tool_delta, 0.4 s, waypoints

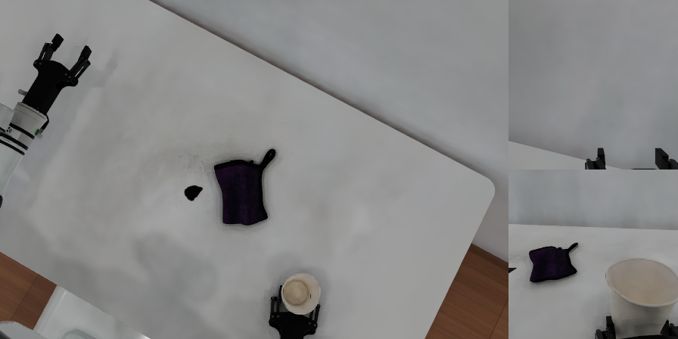R 82 1201 -27, 14 47 87, 99 0 -16, 55. L -345 1100 437, 44 6 90, 88 -22 -42, 62. Camera 1219, 0 98 18, 100 0 0

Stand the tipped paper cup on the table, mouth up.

R499501499499499500507
